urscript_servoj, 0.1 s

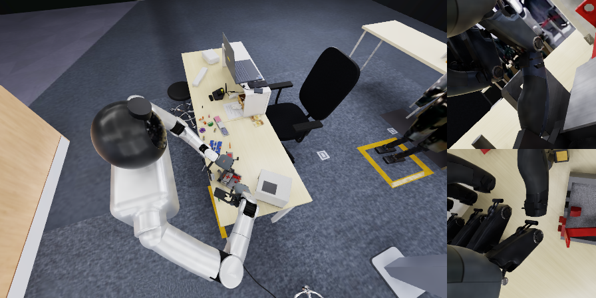R joints -58 -41 69 -96 17 52 -21, 315 -201 161, -41 -11 -91, 30 92 -24, 28, tips 22 90 50, 6 144 131, -22 86 78, -43 102 82, -63 120 75. L joints -35 7 -71 -66 -70 -13 8, 382 38 27, 39 11 -91, -59 79 -16, 14, tips 20 -60 63, 13 -126 131, -18 -101 59, -38 -117 63, -56 -130 67. Camera 177 -462 1081, 19 52 -83, 94 -34 0
servoj([-1.0047, -0.7090, 1.2061, -1.6806, 0.2883, 0.9002, -0.3686]) # right
rq_move(186) # right
set_thumb([0.022, 0.090, 0.050]) # right
set_index([0.006, 0.144, 0.131]) # right
set_middle([-0.022, 0.086, 0.078]) # right
set_ring([-0.043, 0.102, 0.082]) # right
set_little([-0.063, 0.120, 0.075]) # right
servoj([-0.6080, 0.1158, -1.2315, -1.1578, -1.2190, -0.2297, 0.1362]) # left
rq_move(220) # left
set_thumb([0.020, -0.060, 0.063]) # left
set_index([0.013, -0.126, 0.131]) # left
set_middle([-0.018, -0.101, 0.059]) # left
set_ring([-0.038, -0.117, 0.063]) # left
set_little([-0.056, -0.130, 0.067]) # left

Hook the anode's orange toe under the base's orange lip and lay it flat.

rq_move(191) # right
set_thumb([0.022, 0.089, 0.051]) # right
servoj([-0.6103, 0.1183, -1.2330, -1.1546, -1.2218, -0.2244, 0.1347]) # left
rq_move(255) # left
